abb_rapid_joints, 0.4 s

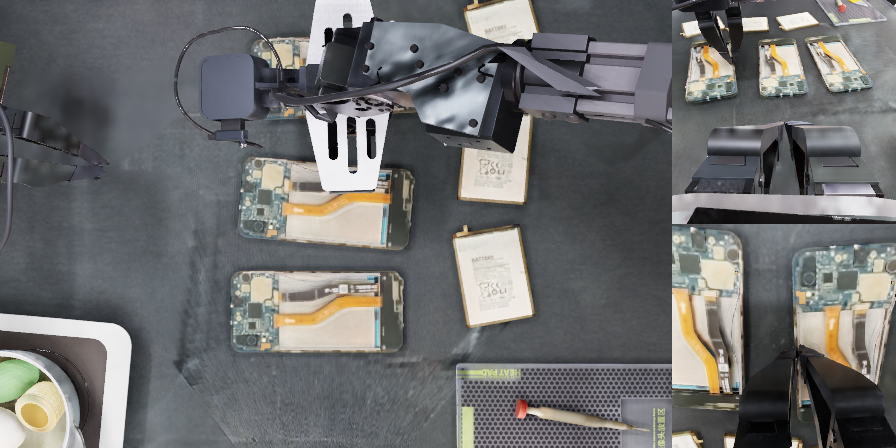R joints -12 27 6 4 49 -14, 88 -5 19, -2 15 -99, 100 3 -2, 1. L joints 42 -14 78 70 -47 -27, 39 195 82, -17 -85 -49, -98 19 0, 0. Camera -26 -17 865, 2 2 -100, 0 -100 -2
T_ROB_R: MoveAbsJ [-11.5,27.2,6.1,4.2,49.1,-14.4], vmax, fine, tool0;
T_ROB_R: g_MoveTo 1.3;
T_ROB_L: MoveAbsJ [41.9,-14.0,78.3,70.1,-47.3,-27.0], vmax, fine, tool0;
T_ROB_L: g_MoveTo 0.0;

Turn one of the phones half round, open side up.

T_ROB_R: MoveAbsJ [-11.6,25.3,5.2,4.1,49.8,-14.3], vmax, fine, tool0;
T_ROB_R: g_MoveTo 0.0;
